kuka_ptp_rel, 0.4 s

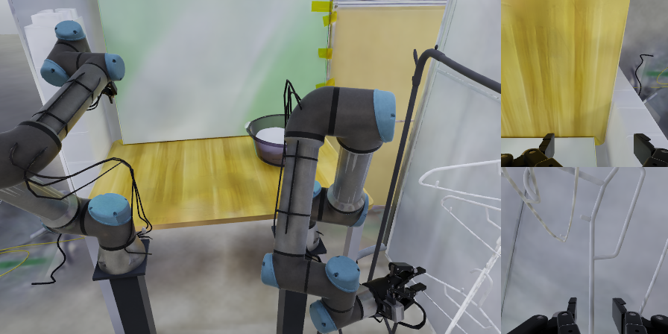R joints -113 -67 123 -56 -37 69, -343 -536 141, 23 -97 0, -34 -8 -94, 42. L joints 73 -126 112 -103 -81 -16, 377 371 427, 48 2 -88, -2 100 1, 88. Camera -915 14 871, 85 -14 -51, -16 -99 0

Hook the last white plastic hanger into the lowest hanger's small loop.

R: PTP_REL {A1 -6.22, A2 2.30, A3 -4.00, A4 1.63, A5 -6.22, A6 0.08}
R: GRIP(42.4)
L: GRIP(87.6)
